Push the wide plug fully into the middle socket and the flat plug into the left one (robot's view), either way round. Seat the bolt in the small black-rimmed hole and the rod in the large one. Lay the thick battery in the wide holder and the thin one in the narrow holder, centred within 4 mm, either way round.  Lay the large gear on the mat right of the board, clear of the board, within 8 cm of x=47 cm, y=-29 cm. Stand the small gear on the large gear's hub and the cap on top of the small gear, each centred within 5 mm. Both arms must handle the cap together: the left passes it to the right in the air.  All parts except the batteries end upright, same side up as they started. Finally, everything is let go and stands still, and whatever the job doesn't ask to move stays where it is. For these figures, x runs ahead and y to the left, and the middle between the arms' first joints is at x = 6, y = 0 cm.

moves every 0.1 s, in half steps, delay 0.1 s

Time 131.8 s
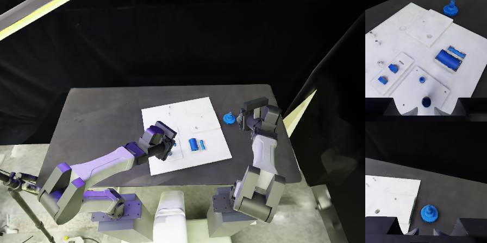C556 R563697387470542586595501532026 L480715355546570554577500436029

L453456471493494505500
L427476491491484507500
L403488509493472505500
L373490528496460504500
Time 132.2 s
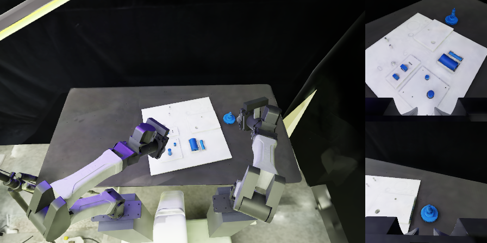C556 R563697387470542586595501532026 L473706353543569559581500441029

L358484539498456502500
L349482542500454500500
L351482544500456500500
L359474547502458498500
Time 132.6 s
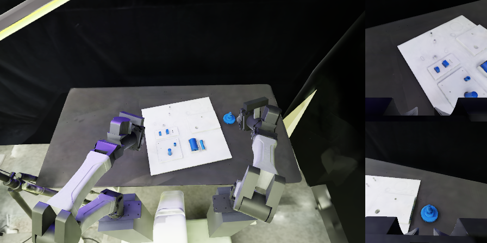C556 R563697387470542586595501532026 L447703361522568570595501469029

L363470551504458496500
L379474551504464496500
L391480548504468496500
L424482541504478496500
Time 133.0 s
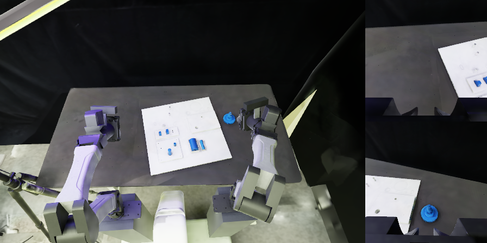C556 R563697387470542586595501532026 L422699368501567574600501498029

L446482537506486499500
L473486528506496499500
L490492519
L499496514
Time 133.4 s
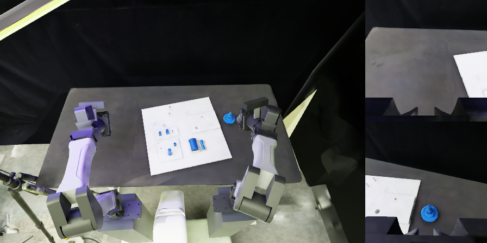C556 R563697387470542586595501532026 L413697372494566575600501508029

L501498512
L499498512
L499498512
L499498512
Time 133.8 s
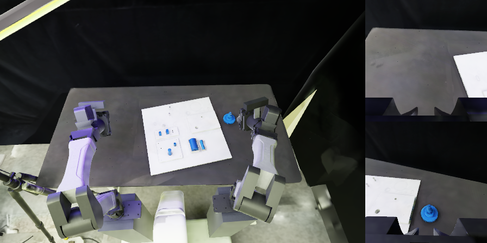C556 R563697387470542586595501532026 L413697372494566575600500507029

L499496508
L499496506
hold
hold
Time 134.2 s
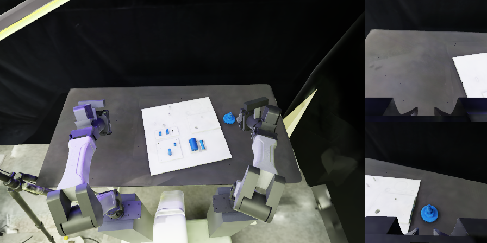C556 R563697387470542586595501532026 L413696373495565576600500506029

hold
hold
hold
hold
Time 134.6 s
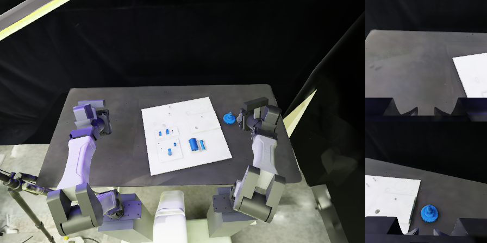C556 R563697387470542586595501532026 L413696373495565576600500506029

hold
hold
hold
hold
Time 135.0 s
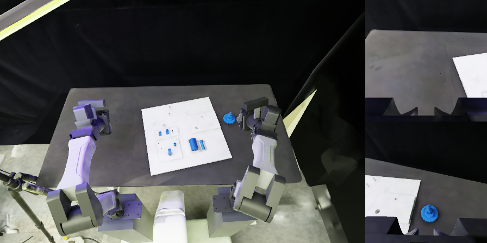C556 R563697387470542586595501532026 L413696373495565576600500506029

hold
hold
hold
hold
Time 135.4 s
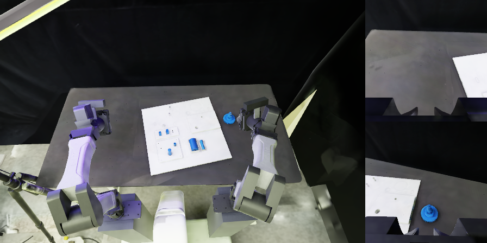C556 R563697387470542586595501532026 L413696373495565576600500506029

done
